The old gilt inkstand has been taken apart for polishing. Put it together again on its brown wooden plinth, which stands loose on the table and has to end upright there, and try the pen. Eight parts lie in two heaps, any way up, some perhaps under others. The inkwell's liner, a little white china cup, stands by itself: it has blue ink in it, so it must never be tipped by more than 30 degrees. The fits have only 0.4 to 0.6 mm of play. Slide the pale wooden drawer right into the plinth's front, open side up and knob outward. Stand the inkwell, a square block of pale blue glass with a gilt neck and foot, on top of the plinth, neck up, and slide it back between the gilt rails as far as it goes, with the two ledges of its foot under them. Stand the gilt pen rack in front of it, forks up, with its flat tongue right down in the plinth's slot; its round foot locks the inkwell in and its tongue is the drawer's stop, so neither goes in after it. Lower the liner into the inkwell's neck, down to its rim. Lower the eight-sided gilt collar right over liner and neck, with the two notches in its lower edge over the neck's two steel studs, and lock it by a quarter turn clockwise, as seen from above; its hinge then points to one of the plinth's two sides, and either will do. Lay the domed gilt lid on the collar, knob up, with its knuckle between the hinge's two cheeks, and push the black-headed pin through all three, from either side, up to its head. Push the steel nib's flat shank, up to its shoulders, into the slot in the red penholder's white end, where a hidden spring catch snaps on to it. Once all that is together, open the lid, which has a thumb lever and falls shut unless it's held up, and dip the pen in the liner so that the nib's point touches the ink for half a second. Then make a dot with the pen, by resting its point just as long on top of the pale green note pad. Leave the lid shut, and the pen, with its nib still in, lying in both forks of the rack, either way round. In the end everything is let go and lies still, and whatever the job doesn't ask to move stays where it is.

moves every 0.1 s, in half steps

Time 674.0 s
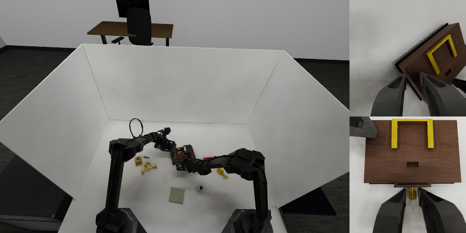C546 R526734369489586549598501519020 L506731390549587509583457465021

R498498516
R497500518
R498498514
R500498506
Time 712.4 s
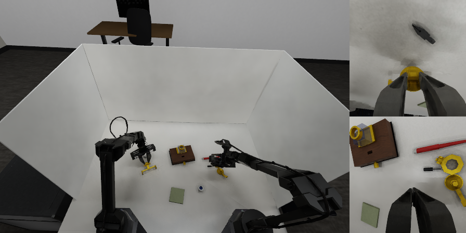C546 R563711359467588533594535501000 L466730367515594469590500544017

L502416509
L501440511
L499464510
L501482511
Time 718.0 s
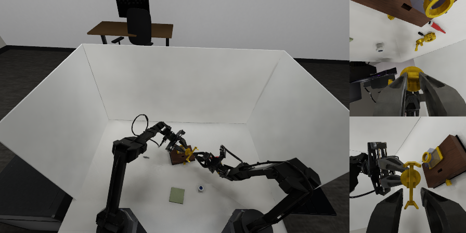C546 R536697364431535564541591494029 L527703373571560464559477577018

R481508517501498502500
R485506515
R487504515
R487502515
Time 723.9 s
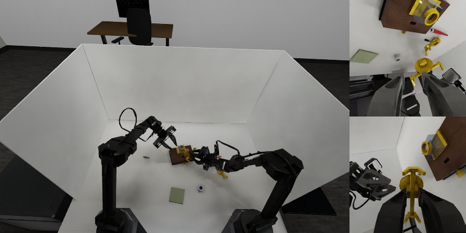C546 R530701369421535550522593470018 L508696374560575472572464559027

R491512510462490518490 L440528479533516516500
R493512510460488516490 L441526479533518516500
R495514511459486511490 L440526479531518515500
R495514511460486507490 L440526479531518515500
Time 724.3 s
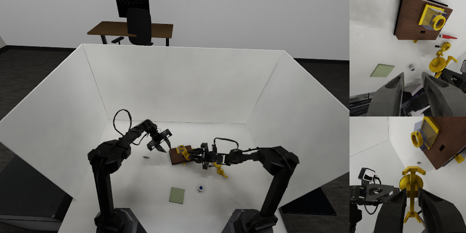C546 R528703370414538534516584448018 L499699371551584483581459542027

R494512513462486504490 L438528478534518514500
R495514511461486499490 L438528478534518514500
R494514513462486495490 L440530479531516515500
R494514513461484491490 L440530477531516515500
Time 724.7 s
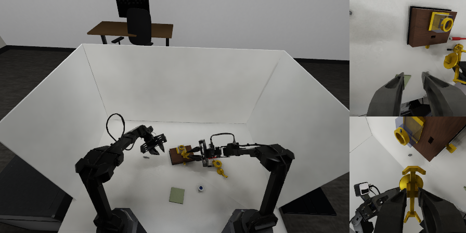C546 R527705371412544515522567429018 L490701368543590497588458523027

R496514513463486483490 L440530477531516515500
R496514513464486479490 L438532476531516515500
R496516513468488472490 L438532478531516515500
R491512510471488469490 L438532476531518515500
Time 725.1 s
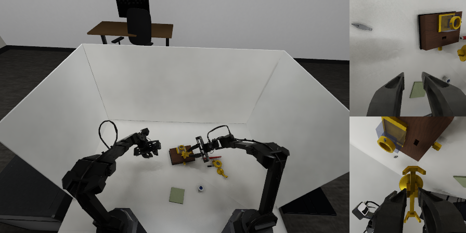C546 R527708372418557497534545418018 L480703365536592513593463504027

R489512509476492466490 L459526482518510511500
R488512511479494463490 L477522487505502505500
R492512514482498460490 L490522491
R492510514487500459490 L492522491
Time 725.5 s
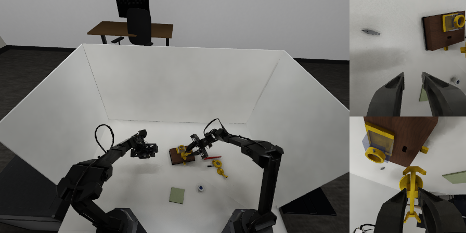C546 R526710372433573485545522413018 L477704364534592519594465499027

R492510514491502458490 L492520491
R491508516494506457490 L492520491
R491508516497508458490 L494518492
R489508516500510456490 L497514495
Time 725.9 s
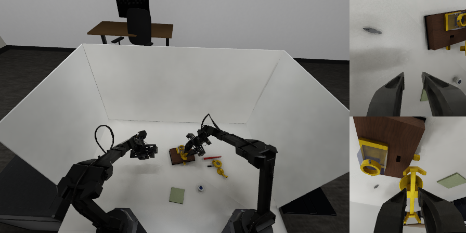C546 R526713373455587481545504411018 L476705363534592518594466500027

R491506516504514457490 L499510496
R491506516508514459490 L499504498
R491504518511516460490 L500500500
R489504518515518461490
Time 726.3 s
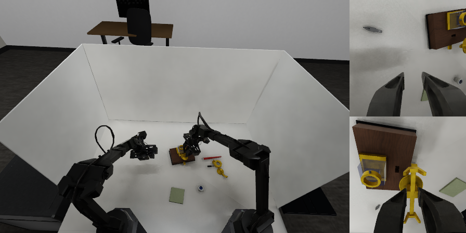C546 R526715374478597486535494406018 L476706363534593517594466500027

R488502520519518462490
R489504518521518464490
R488506520517512478490
R488508521512506489490
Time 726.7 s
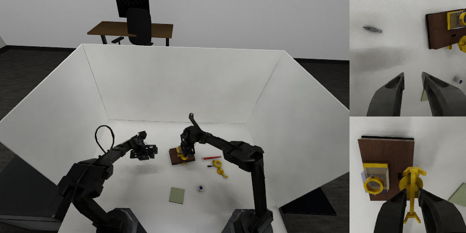C546 R525716375496600495526496403018 L476706363534593517594466500027

R491510524507504496490
R492510523507504498490
R490508520507504498490
R488508521507506498490
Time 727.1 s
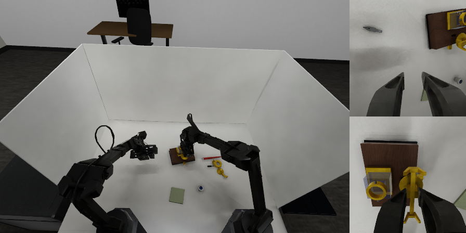C546 R526719377499600496524496403018 L476706363534593517594466500027

R486506519506504500490
R485500515506502502490
R486494513506502502490
R486494513506502502490
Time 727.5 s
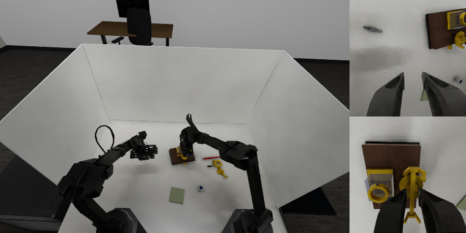C546 R525720378500600496523497403018 L476706363534593517594466500027

R488494511505502504490
R490496507
R495496505
R495496503
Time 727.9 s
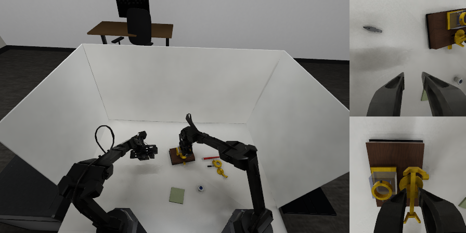C546 R524720379499600498523498403018 L476706363534593517594466500027

hold
hold
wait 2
R501504504501502498490
R502508507
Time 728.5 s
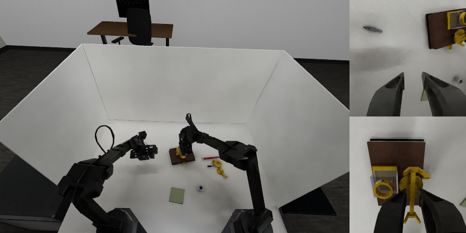C546 R524720380499600499522499403018 L476706363534593517594466500027

R502508507
R503506503
R503502505
R503502503
R503502503
R506504502
R506504502
R503502503
R504500501
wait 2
R502500501498500499490
hold
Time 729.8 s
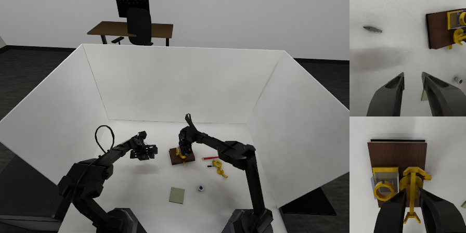C546 R524721380500600499522499403018 L476706363534593517594466500027

hold
hold
R501502502
R501504502
R500504500
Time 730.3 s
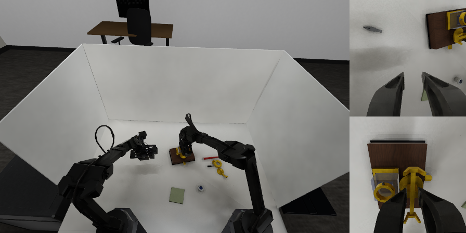C546 R524721380500600498522498402018 L476706363534593517594466500027

R500504500
R500504500
R500506500
R498506499
R501508498
R501506498
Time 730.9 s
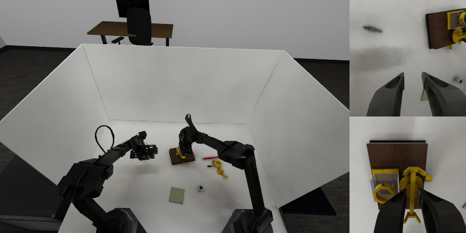C546 R524722380500600498522498402018 L476706363534593517594466500027

R501504498
R501504498
R501504498
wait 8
R502506501501498498490
R499512498
R499516498
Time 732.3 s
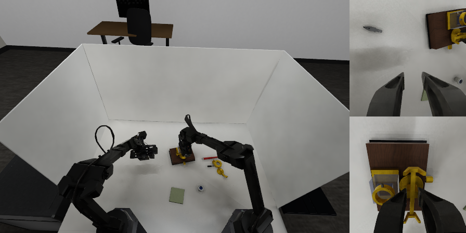C546 R524723380500600498523498403018 L476706363534593517594466500027

R499516498
R500512500
R500506500
hold
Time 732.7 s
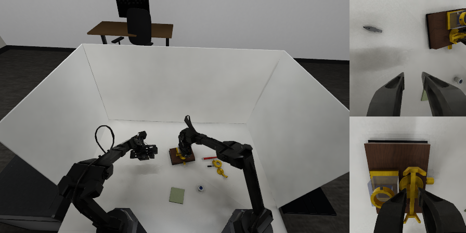C546 R524725380501600498523498403018 L476706363534593517594466500027

R501504498
R500502500
R500500500
R500500500498500499514
R500500500498500499505
hold
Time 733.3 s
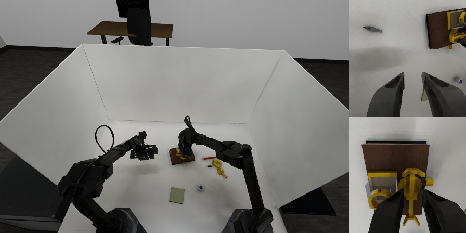C546 R524726380501600497523497403025 L476706363534593517594466500027

R497492503
R495492505
R495494503
R498494501
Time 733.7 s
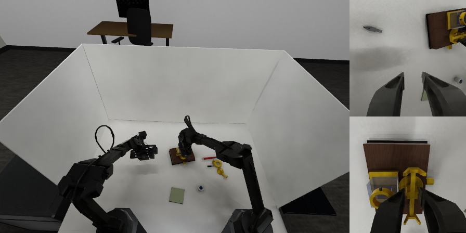C546 R524725380501600497523497403023 L476706363534593517594466500027

R498480499
R499462502
R497432503
R496410505
